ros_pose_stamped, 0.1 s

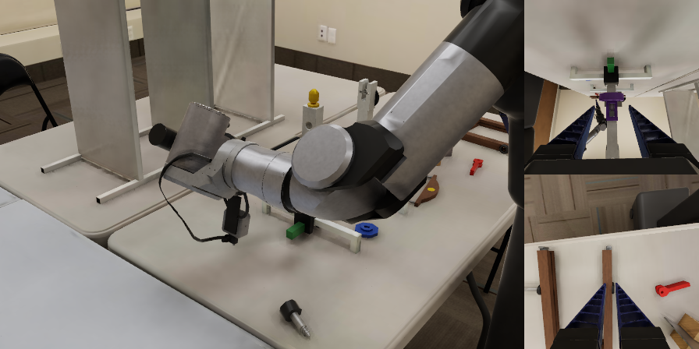R 200 -552 55, -33 4 -94, 9 100 2, 19. L 382 157 124, 1 -78 -62, 100 1 1, 65. Camera -206 912 640, 58 -68 -45, -76 -65 0
right_pose: {position: {x: 0.2000, y: -0.5521, z: 0.0553}, orientation: {x: -0.042, y: -0.985, z: -0.015, w: 0.166}}
right_gripper: {position: 0.0191}
left_pose: {position: {x: 0.3819, y: 0.1574, z: 0.1235}, orientation: {x: 0.635, y: 0.638, z: -0.305, w: 0.311}}
left_gripper: {position: 0.0651}

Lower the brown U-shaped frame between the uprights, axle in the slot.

right_pose: {position: {x: 0.1998, y: -0.5586, z: 0.0563}, orientation: {x: -0.053, y: -0.985, z: -0.011, w: 0.162}}
right_gripper: {position: 0.0197}
left_gripper: {position: 0.0655}
